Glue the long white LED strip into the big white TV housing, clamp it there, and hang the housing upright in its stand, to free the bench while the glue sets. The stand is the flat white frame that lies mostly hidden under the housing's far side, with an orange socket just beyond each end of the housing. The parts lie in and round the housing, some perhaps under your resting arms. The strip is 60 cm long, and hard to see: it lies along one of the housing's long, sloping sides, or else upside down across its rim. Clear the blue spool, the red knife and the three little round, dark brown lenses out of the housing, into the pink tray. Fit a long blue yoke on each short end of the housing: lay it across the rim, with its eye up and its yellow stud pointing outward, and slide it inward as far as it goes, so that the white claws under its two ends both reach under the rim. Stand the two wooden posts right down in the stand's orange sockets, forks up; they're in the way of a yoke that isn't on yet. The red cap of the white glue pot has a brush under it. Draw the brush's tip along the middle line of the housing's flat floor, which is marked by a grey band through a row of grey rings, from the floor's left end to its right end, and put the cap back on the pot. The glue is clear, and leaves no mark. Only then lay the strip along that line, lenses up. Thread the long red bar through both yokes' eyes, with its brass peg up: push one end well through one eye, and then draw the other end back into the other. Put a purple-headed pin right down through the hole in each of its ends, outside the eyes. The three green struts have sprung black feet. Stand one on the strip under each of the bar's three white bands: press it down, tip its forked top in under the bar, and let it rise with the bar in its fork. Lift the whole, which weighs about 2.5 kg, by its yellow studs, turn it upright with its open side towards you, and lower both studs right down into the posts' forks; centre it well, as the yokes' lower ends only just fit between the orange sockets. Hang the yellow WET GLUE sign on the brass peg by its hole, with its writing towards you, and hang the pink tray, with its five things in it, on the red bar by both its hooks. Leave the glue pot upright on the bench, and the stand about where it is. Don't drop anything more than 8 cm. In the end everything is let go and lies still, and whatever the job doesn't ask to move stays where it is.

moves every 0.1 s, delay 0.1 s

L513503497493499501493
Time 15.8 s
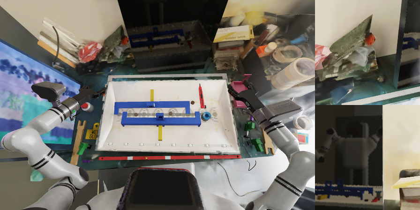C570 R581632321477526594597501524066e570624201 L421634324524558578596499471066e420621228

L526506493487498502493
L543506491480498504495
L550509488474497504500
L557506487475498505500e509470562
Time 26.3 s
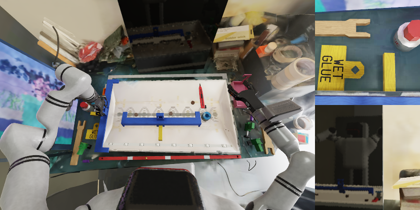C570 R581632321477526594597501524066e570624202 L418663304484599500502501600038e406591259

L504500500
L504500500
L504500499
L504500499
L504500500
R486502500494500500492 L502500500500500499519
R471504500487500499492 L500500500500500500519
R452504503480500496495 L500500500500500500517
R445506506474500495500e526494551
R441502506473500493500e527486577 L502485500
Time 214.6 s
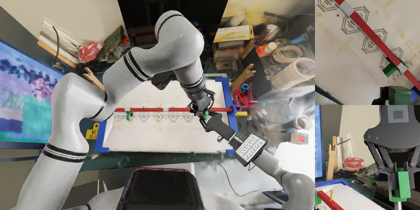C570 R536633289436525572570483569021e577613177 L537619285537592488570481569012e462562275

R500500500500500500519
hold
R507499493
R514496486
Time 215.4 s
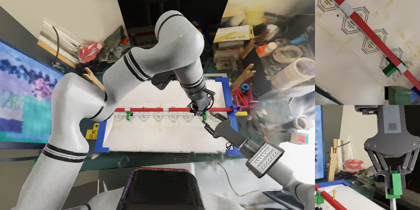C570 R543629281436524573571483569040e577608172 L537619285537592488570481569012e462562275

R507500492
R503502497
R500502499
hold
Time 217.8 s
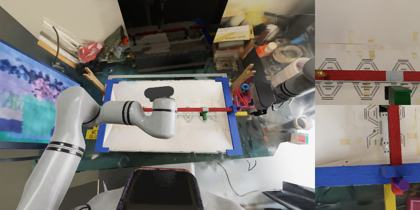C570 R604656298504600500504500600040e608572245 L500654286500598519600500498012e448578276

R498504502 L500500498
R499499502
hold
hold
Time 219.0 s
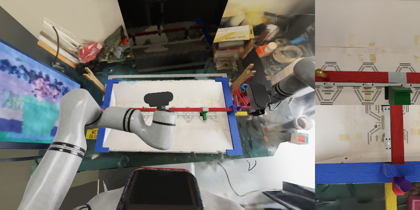C570 R605658298506600499503501600040e607573247 L500660288500595531600500498012e449582274

L503522503513501499490
L502520503511501499490
L502516503507501499490
L502514503
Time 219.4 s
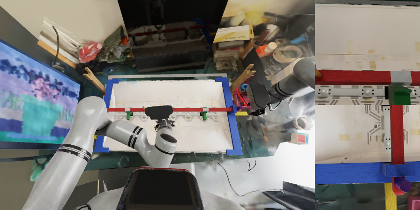C570 R605658298506600499503501600040e607573247 L500668289502589545600499497012e451588272

L501512505
L500512505
L500512505
L500512505
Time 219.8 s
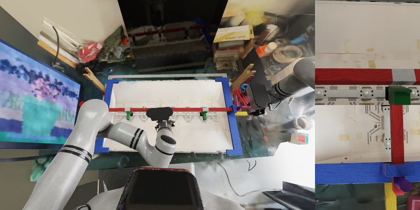C570 R605658298506600499503501600040e607573247 L501672290502589546600499497012e450590271

L500508503
L500503501
Le503497501
hold
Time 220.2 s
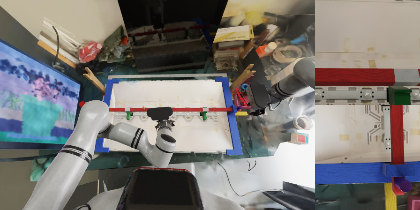C570 R605658298506600499503501600040e607573247 L501674291502589546600499497012e450591271

hold
L500499502493500500490
L500497503485500501490
L499495506482498500490
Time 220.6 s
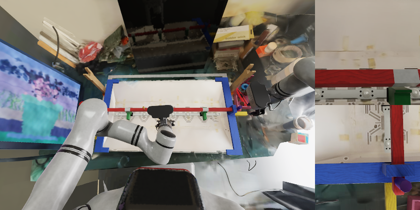C570 R605658298506600499503501600040e607573247 L501674291501593536600500496012e449588272

L499495506482498500490
L499495506484498500490
L499495505485498500490
L499492504491499500490
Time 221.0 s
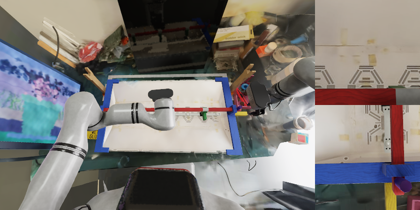C570 R605658298506600499503501600040e607573247 L501672293501599515600500497012e448583274

L499489502
L499492501
L499497501
hold
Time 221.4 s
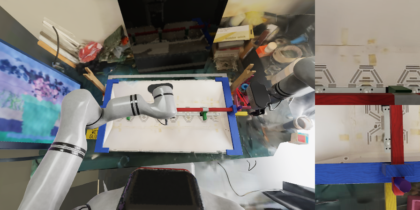C570 R605658298506600499503501600040e607573247 L501669293501600510600499497012e448581275

hold
hold
L499499501500500500519
L499499501500500500519
L499500501500500500516
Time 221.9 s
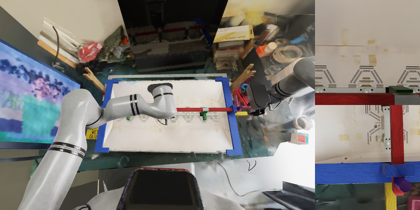C570 R605658298506600499503501600040e607573247 L501669294501599510600499498020e448581275

hold
L500486498
L500471497
L493462497501503501516
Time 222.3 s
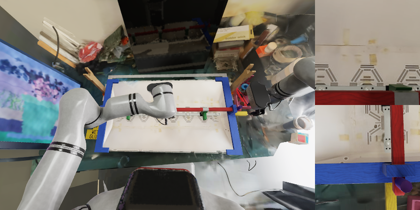C570 R605658298506600499503501600040e607573247 L501665293501600510600499498029e447579276

L484462497501505501516
L467464497500510502511
L454465497500514502500
L441469498500517503500
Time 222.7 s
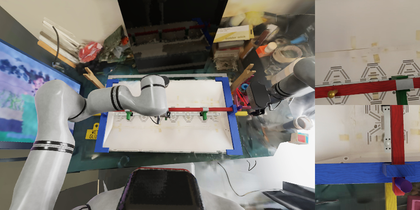C570 R605658298506600499503501600040e607573247 L490648290501600510598501482045e436571277

L435472500500519503500e442490490
L431480504500520503500e439496482
L429488506499520503500
L428493508499520502500
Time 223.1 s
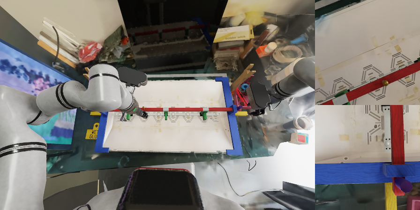C570 R604658298506600499503500600040e607573247 L468640291501600510589504454045e417567272

L428495509499521502500
L428497509499521502500
L428497509499520502500
L428499509498521502500e470500466
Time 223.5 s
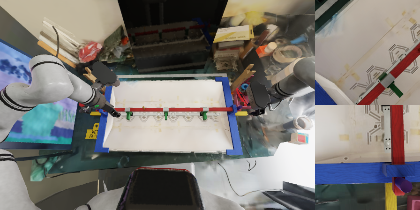C570 R604658298506600499503500600040e607573247 L440638295501600508566506426045e396564260

L429501508498522502500e477502471
L434509507498521502500
L438513508498521501500
L451525509498520501500
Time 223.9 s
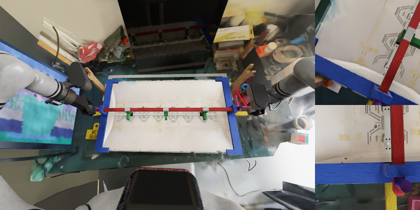C570 R604658298506600499503500600040e607573247 L413639299501600506535505407045e388565249

L461536508497519501500
L476544506496518500500
L484544507497515500500
L494535507498512500500
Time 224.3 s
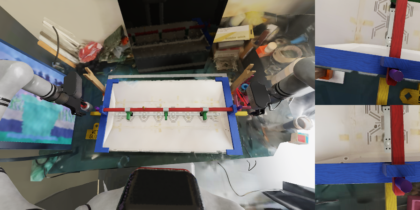C570 R604658298506600499503500600040e607573247 L396655303500600501505501400045e389570250

L497526505498508500500
L500513504499504500500
L501505501
hold
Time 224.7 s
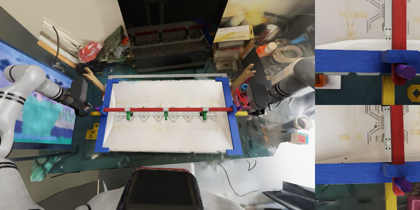C570 R604658298506600499503500600040e607573247 L396662304500600499498499400045e392574253

hold
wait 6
R500512500 L500511500
R500523500500499499500 L501522500
R500531498 L501528498
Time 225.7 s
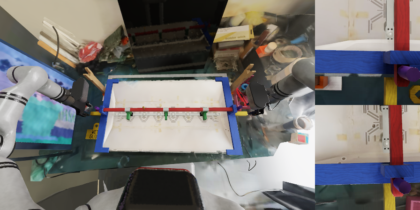C570 R605662299507600500502500600040e606575247 L396666304500600499498499400045e392576253

R499532498 L501527499
R499532498 L501526499
R499531498 L501525499
R499526498 L501521499
